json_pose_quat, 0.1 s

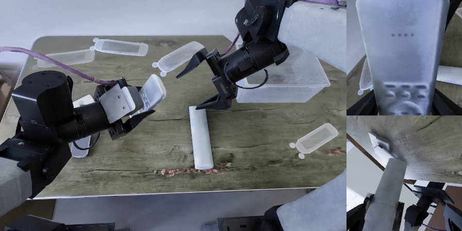R 300 -64 178, -8 77 -64, -64 -53 -55, 80. L 271 44 179, 50 -81 -30, -85 -40 -33, 50. Camera 34 0 557, 47 -5 -88, -4 -100 3
{"right": {"position": [0.300, -0.064, 0.178], "rotation": [0.386, -0.855, 0.296, 0.179], "gripper": 0.080}, "left": {"position": [0.271, 0.044, 0.179], "rotation": [0.195, 0.623, -0.511, 0.560], "gripper": 0.050}}

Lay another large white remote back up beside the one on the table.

{"right": {"position": [0.295, -0.054, 0.202], "rotation": [0.430, -0.808, 0.321, 0.243]}, "left": {"position": [0.271, 0.021, 0.219], "rotation": [0.201, 0.525, -0.520, 0.644], "gripper": 0.037}}
